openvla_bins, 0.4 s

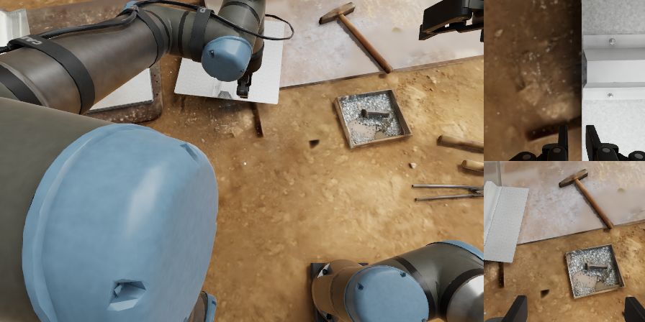R 310 -188 416, -1 -14 99, 100 2 1, 87. L 7 -189 758, -1 36 93, 13 -93 36, 19. Camera 758, 1 -35 -94

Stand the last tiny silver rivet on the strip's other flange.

128 128 128 128 128 128 254 129 207 126 128 128 128 55
